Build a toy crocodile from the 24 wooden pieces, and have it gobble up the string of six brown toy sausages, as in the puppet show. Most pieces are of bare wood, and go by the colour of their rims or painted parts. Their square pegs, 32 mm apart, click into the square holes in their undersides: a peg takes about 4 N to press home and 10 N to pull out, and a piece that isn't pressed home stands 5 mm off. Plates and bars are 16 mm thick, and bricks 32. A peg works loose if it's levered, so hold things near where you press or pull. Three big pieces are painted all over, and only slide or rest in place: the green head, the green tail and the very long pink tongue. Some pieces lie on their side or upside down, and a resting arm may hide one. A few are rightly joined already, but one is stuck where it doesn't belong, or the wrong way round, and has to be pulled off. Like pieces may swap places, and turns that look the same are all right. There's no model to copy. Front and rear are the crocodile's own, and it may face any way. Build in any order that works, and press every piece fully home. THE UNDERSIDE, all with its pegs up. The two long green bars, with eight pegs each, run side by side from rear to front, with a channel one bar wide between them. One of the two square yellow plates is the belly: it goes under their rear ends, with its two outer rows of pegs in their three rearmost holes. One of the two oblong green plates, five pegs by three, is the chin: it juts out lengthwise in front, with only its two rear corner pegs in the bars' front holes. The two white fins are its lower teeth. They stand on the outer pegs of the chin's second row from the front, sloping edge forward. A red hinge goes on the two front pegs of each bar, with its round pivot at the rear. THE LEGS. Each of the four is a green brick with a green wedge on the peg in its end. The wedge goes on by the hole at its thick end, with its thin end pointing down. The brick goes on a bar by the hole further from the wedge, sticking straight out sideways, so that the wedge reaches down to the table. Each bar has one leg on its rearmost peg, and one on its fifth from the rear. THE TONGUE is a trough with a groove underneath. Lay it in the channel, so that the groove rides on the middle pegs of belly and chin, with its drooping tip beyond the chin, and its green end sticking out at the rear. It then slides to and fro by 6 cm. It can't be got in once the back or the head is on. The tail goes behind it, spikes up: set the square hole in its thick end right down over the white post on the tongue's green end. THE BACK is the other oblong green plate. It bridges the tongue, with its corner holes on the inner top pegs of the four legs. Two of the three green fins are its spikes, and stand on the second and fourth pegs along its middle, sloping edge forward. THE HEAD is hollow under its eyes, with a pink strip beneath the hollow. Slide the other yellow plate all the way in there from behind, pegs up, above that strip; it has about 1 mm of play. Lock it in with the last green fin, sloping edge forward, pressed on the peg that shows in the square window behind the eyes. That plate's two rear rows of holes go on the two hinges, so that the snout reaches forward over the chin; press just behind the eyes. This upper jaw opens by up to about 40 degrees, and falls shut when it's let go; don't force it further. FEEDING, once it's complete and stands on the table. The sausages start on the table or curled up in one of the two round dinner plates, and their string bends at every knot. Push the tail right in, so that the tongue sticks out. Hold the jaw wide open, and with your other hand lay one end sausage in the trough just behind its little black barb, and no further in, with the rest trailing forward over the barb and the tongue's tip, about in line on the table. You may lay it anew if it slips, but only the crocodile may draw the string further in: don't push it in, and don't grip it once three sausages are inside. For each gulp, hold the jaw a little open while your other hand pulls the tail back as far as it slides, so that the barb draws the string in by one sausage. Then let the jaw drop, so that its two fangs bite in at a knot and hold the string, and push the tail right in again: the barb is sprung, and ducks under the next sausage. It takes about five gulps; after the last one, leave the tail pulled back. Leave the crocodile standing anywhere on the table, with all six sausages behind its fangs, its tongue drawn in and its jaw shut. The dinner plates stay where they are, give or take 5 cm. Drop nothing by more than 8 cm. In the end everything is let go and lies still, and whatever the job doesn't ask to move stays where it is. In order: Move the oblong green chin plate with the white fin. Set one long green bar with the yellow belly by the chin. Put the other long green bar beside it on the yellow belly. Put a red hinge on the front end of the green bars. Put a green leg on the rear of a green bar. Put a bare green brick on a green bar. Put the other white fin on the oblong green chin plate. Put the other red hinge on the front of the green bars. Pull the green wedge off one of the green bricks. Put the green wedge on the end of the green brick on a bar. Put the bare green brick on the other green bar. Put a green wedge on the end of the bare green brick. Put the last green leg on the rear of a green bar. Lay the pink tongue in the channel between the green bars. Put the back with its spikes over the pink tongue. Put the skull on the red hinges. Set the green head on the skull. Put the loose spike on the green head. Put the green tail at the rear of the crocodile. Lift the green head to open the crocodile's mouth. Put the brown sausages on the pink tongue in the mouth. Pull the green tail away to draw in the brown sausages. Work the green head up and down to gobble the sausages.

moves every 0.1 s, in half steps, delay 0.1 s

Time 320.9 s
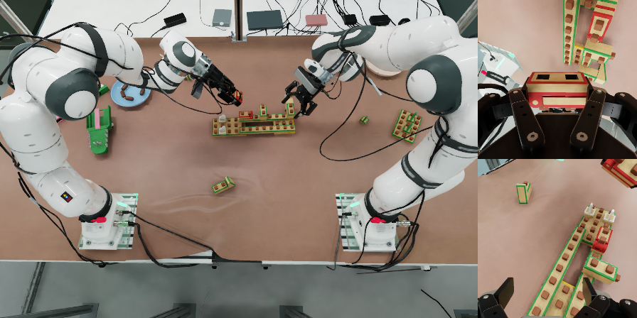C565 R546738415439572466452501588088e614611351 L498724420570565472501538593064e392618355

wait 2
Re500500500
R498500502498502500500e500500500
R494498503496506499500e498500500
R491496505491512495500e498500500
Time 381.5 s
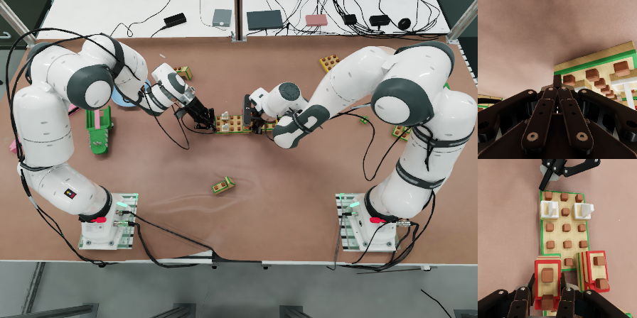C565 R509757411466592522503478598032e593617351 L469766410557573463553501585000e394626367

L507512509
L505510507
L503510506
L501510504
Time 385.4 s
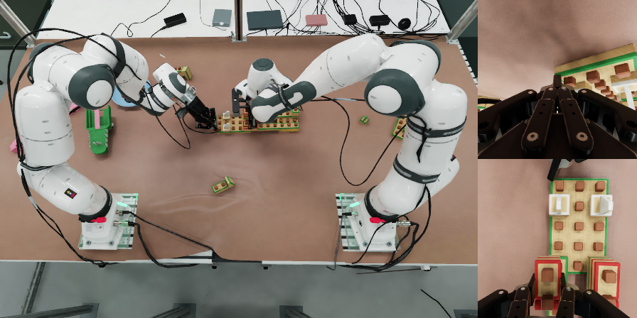C565 R508758413488599496497503600032e592622359 L470767411558573464553501585000e394627368

R497522525506504497490 L498510500
R497522519 L498510500
R498522512 L498510500
R497520508 L498510500
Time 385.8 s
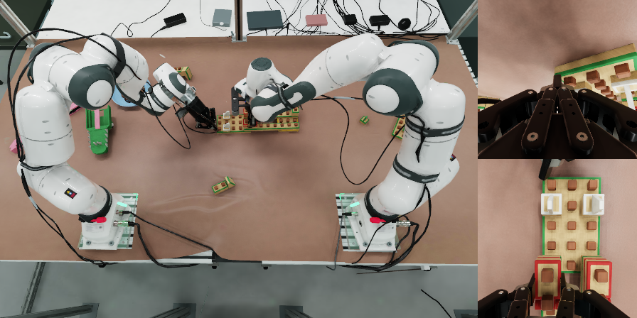C565 R508759416490599499499501600032e592623360 L470767411558573464552501585000e394627368

R498520502 L498510500
R500520498 L498510500
R501520496 L498510500
R501520496 L498510500
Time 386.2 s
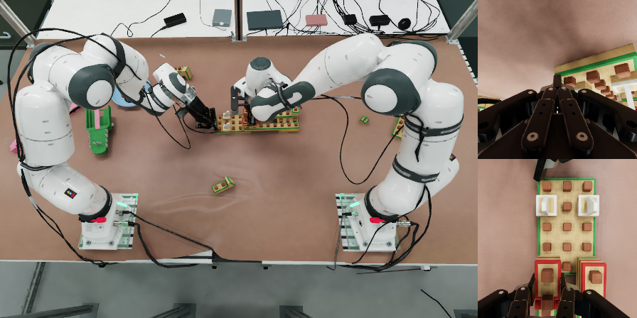C565 R507759417490599499499501600032e592623360 L470767411558573464552501585000e394627368

R502502498 L498510500
R502486498502500502490 L498510500
R509482493514502514490 L498510500
R514478486524502525490 L498510500
R520478481523502523490 L498510500
R533474473523502523490 L498510500
R536474471523502521490 L498510500
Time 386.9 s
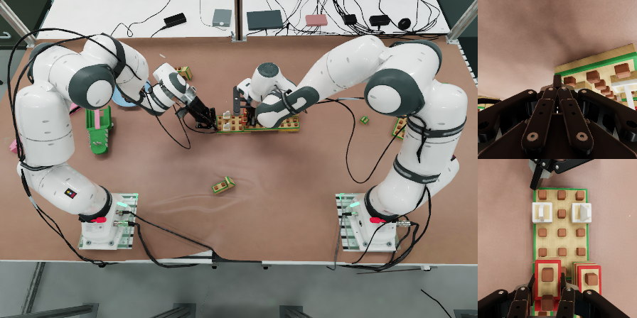C565 R506758418478597510500490600032e593621358 L470767411558573464552501585000e394627368

R540474466523504521490 L498510500
R540476466518504516490 L498510500
R540484466512502510490 L498510500
R538492470507502507490 L498510500
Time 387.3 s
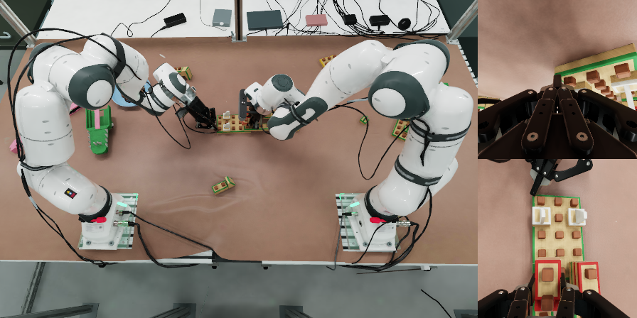C565 R507758415469593519503481598032e594619355 L470767411558573464552501585000e394627368

R533492479507502505490 L498510500
R530492484505502503490 L498510500
R530492484 L498510500
R530492484 L498510500
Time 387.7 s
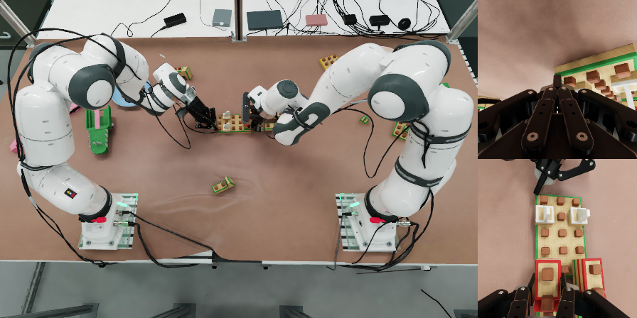C565 R508758415466591522504478597032e593619354 L470767411558573464552501585000e394627368

R530492484 L498510500
R530492484 L498510500
R528492484 L498510500
R528492484 L498510500
R528492484 L498510500
R528492484 L498510500
R528492484 L498510500
R530496484 L498510500
R530500484 L498510500
R530504482 L498510500
R532508481 L498510500
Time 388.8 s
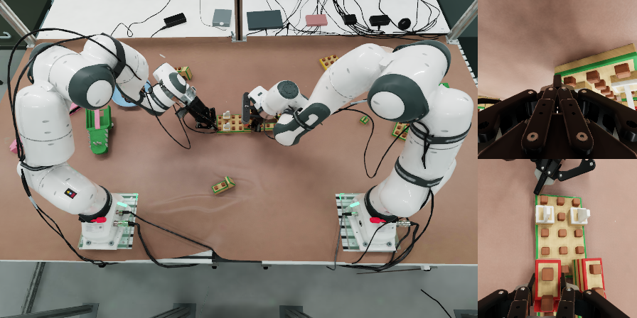C565 R508758415466591522504478597032e593619354 L470767411558573464552501585000e394627368

R532512481 L498510500
R532516481 L498510500
R530514484 L498510500
R526508486 L496510501
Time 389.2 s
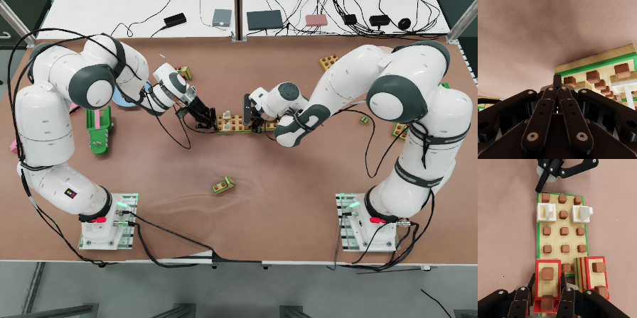C565 R508759414466591523504477597032e592619354 L470767411558573464552501585000e394627368

R521508491 L496510501
R516508496 L496510501
R510508501 L496510501
R507508505 L496510501
R501508510 L496510501
R496508515 L496510501
R493508519 L496510501
R491508521 L496510501
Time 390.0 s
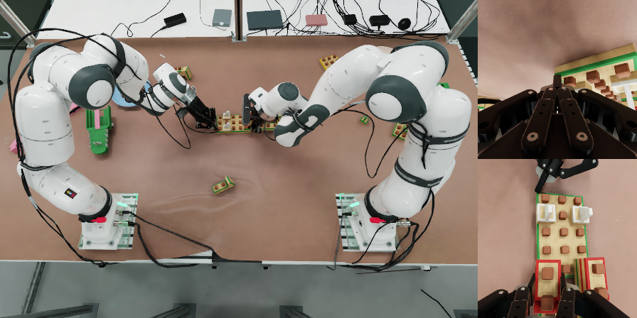C565 R508759414466591522503477597032e592619354 L470767411558573464552501585000e394627368

R491506521 L496510501
R491506521 L496510501
R493506521 L496510499
R493506521487500496490 L496510499
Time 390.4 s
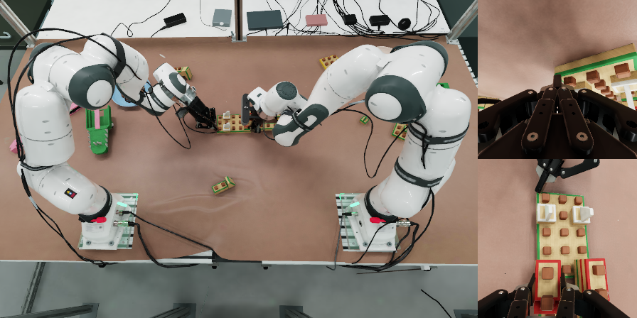C565 R508759415467592522503478597032e593620355 L470767411558573464552501585000e394627368

R493508521474496490490 L496510499
R495508521462494485490 L496510501
R495510521455494484490 L496510499
R496510517466496485490 L496510499
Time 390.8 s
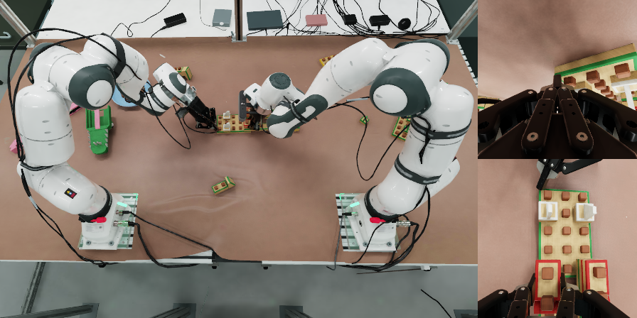C565 R508759415475597508500491600032e595621359 L470767411558573464552500585000e394627368

R497508510479498483490 L496510499
R497510507489498481490 L493510497
R496510503495498479490 L493510497
R496510503498500484490 L493510497
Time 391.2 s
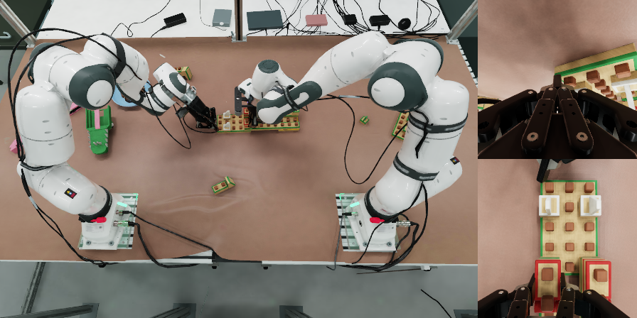C565 R508760416486599499499500600032e595623363 L471767411558573464552500585000e394627368

R496510503499500490490 L493510497
R494510503 L493510497
R494510503 L493510497
R494510503 L493510497
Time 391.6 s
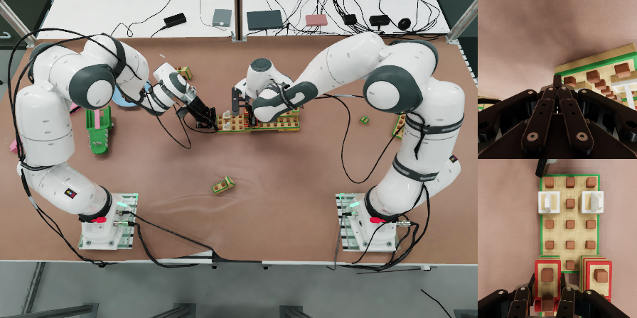C565 R508760416490600499499501600032e593624362 L471767411558573464552500585000e394627368

R494510503 L493510497
R494510503 L493510497
R494510503 L493510497
R500518498 L493510497
R503526495 L493510497
R507540491498498500490 L493510497
R510552486 L493510497
R513558490494498499490 L493510497
R513560494490498499490 L493510497
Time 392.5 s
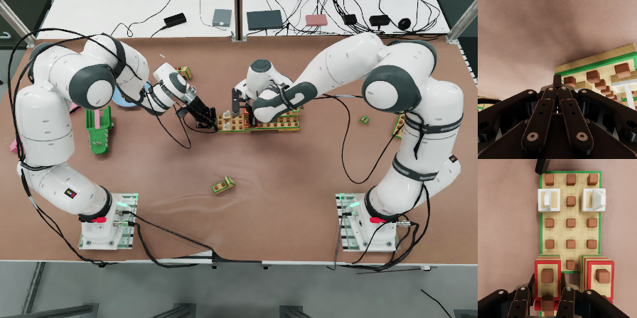C565 R509762416491600498499501600032e593624363 L471767411558573464552500585000e394627368

R506558487493498497490 L493510497
R501564480495498493490 L493510497
R508564473497498496490 L493510497
R514564468500498500490 L493510497
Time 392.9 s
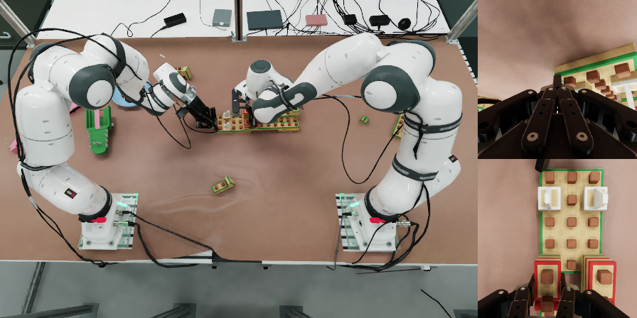C565 R509762416492600499499501600032e592625363 L471767411558573464552500585000e394627368

R520562473494498503490 L493510497
R525562480491500507490 L493510497
R520562485488500504490 L488482504
R515562490486500500490 L485452508500500500500
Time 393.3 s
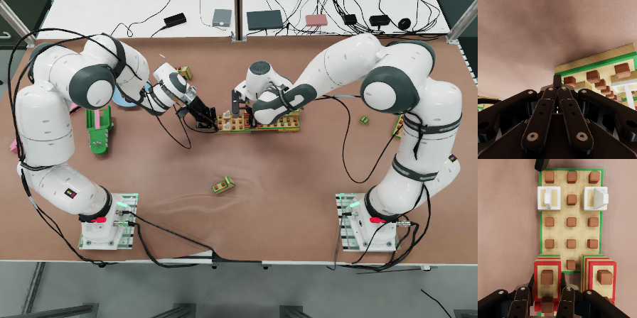C565 R509762416492600500499500600032e592625362 L471767411558573464552500585000e394627368

R514562486488498500490 L463432511500500500540
R514562482490498499490 L439412515500500500540
R513562480492498501490 L425400511500500500540
R512550482492498501490 L405398497498502502540
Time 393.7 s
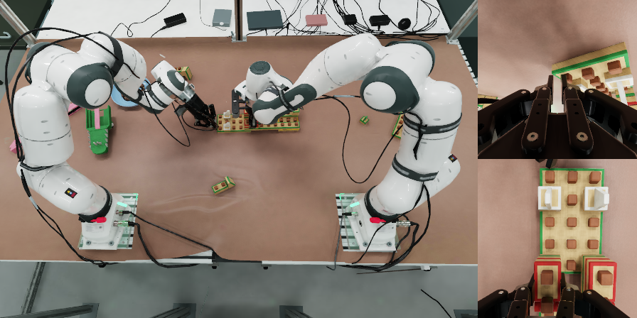C565 R509762416492600500499500600032e592625363 L468762416560573466551498586025e392625367

R508540485494498503490 L390404477497504505540
R505530489 L379412461495504505540
R505530489 L402428453495504505539
R501518494497500505490 L402430451495504505527
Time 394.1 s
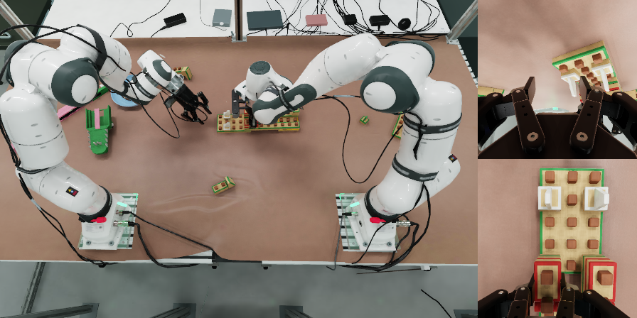C565 R509762416492600500499500600032e592625363 L457753419561572467550497586072e386620363

R497508496 L400430450495506505515
R494498501499500506490 L390426451495506505500
R494498501499500506490 L406434453497506505500
R494496501499500506514 L431444453497504505500
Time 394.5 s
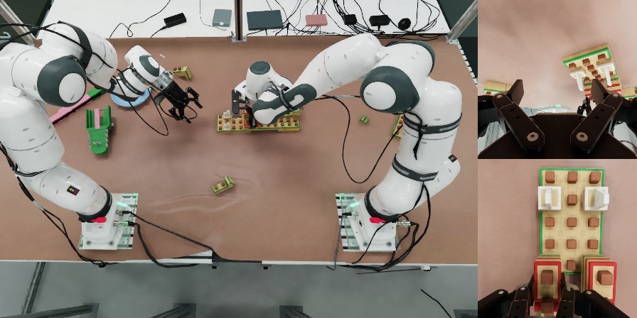C565 R509762416492600500499500600032e592625363 L447748419560573467550498586088e381616360

R494494501499500506512 L453458452497506505500
R496482501499500506512 L467468450497506505500
R496472501499500506506 L469472452495506505500
R498446500499498506500 L471474454495506505500
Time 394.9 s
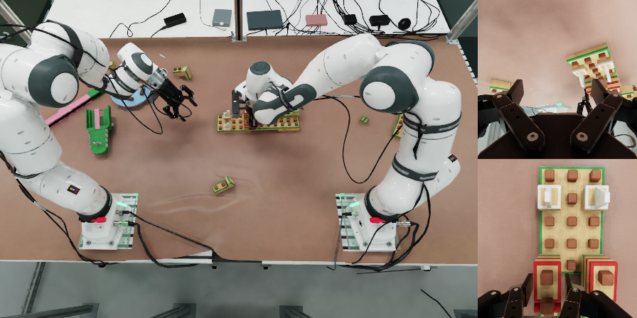C565 R509763416492600500499500600044e592625363 L444746417560573466551498586088e379614357

R498426498499498506500 L475472463496504503500
R499402494500498502540 L480470477
R500386488497498496540 L490474489
R500384486497498496540 L498480498
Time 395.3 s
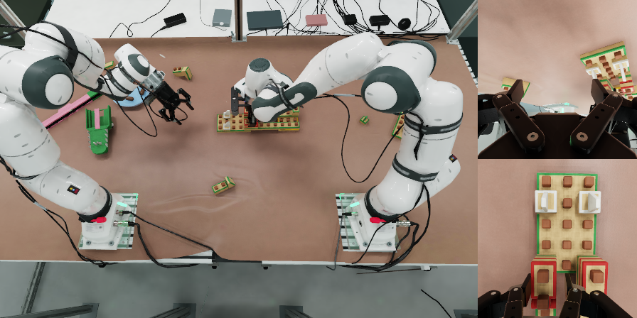C565 R508757418493600501499499600057e593623361 L441744413558573464553500585088e377612354

R495394482497500494531 L504492501
R495410477495500497518 L505502503
R494426475495500497506 L505508505
R492436473495500497500 L501510506
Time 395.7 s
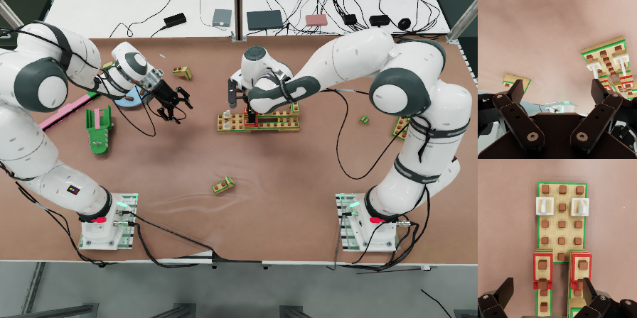C565 R508746419497600502498498600088e594620358 L441741412558573464553500585088e376611352

R494444475495502497500 L501510508
R494446475 L501510508
R497446476 L501508506
R497446478496502499500 L503508506
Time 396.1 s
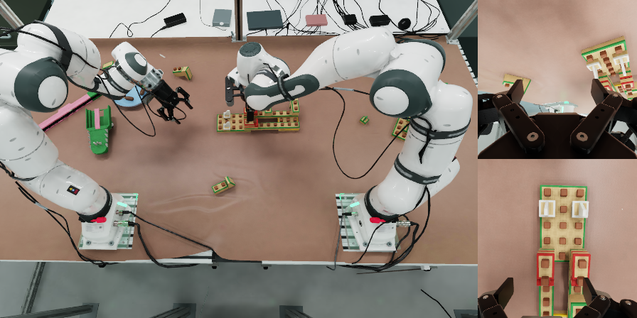C565 R507743419499600501498498600088e594620357 L441742412558573464552500585088e376611352

R499446478 L503506508
R499450478 L503504508
R499456476 L503502510
R501462476 L503500508
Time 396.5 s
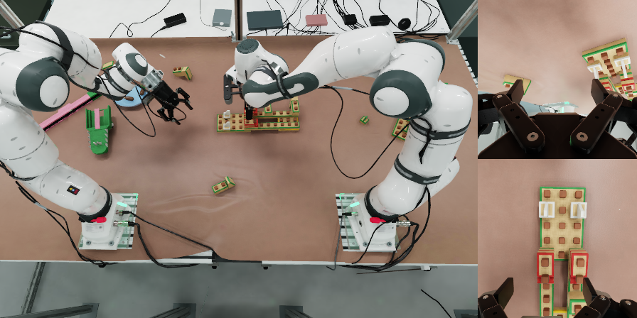C565 R506741419501600501498499600088e594620357 L441742412558573464552501585088e377611353

R503464475 L503500506
R503464475
R503464475
R503468475
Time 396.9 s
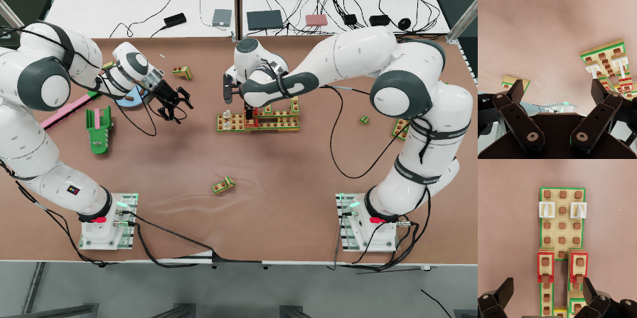C565 R506739418501600501499499600088e594619356 L441742413558573464552500585088e377612353

R503476481
R506490487
R507502493
R506508497
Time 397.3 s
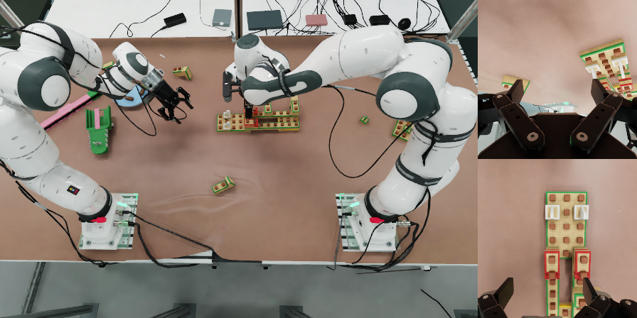C565 R506735416500600500500500600088e595618354 L441742413558573464552500585088e377612353

R502510502
R499506506
R497502508
R495502509
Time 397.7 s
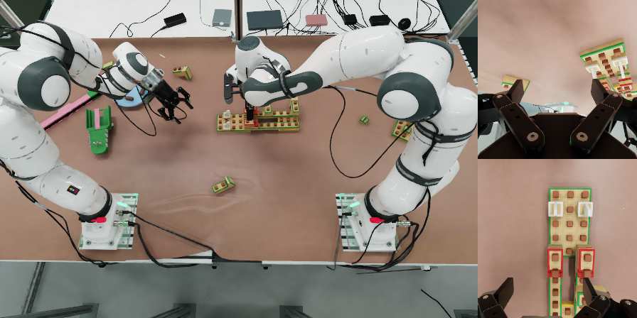C565 R507736415501600499499501600088e595617353 L441742413558573464552500585088e377612353

R495502509
R495502507
R494502503
R496502501
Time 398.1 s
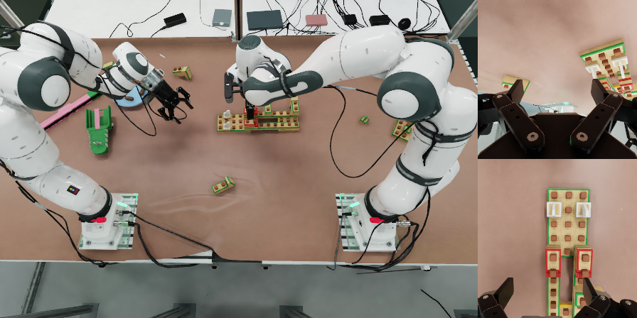C565 R507736416500600500499500600088e596617354 L441742413558573464552500585088e377612353

R496502501
R496502501
R496504501
R496504501
R496502501
R496502501
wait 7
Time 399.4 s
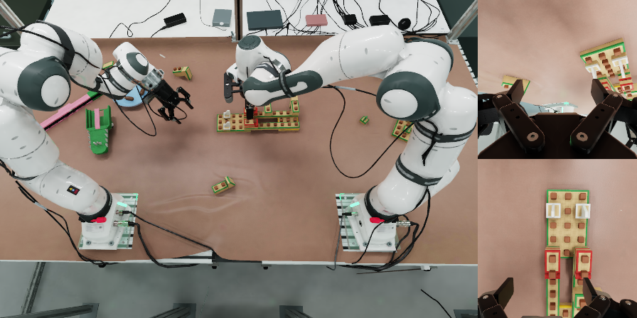C565 R506736416499600500499500600088e595618354 L441742413558573464553500585088e377612353

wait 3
R520496497501498496500e505492489
R564486495503498493500e523472462
R624470490505496491500e550448424
R682450476505498491500e583426385
